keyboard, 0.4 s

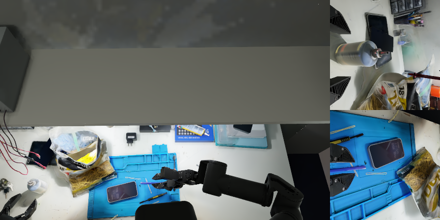R -54 1218 244, -70 71 5, 7 0 100, 22. L -638 1214 166, 26 44 86, 96 0 -29, 78. Camera 1296, -1 89 45, 100 1 0

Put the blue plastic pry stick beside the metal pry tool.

-
